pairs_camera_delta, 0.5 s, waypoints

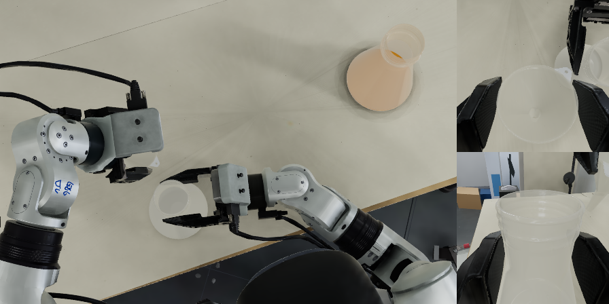R -80 67 842, -99 11 -1, -11 -97 23, 46. L -113 -7 801, 47 5 88, 16 98 -14, 60. Camera 933, 0 -23 -97

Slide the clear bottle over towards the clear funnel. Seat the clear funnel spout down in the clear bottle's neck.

R: position x=+27 y=-11 z=-12 rotation rx=+0.2 ry=+0.6 rz=+2.7 grip=-11 | L: position x=+62 y=-8 z=-37 rotation rx=+1.5 ry=+12.1 rz=-0.7 grip=-10
